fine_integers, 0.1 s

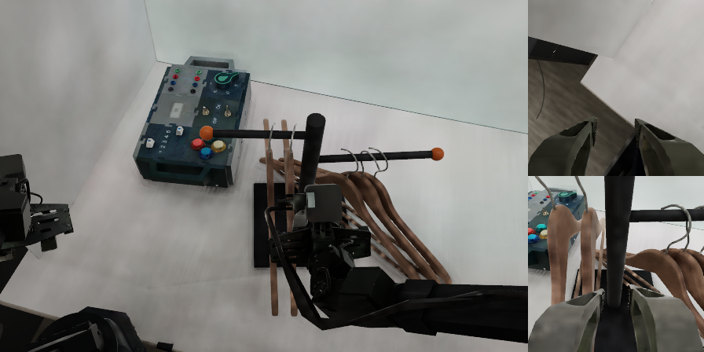R 276 -25 211, 85 12 -51, 16 -99 3, 21. L 153 440 183, 5 30 -95, 50 -83 -24, 39. Camera -88 5 835, 56 8 -82, 14 -99 0
27568,-2542,21115,-26713,-2427,-15293,2129,15315,44002,18338,-27614,-7289,-1779,3929

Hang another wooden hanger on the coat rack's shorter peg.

27884,-6301,20310,-26475,-2817,-15174,2139,15288,44000,18323,-27630,-7262,-1762,4022
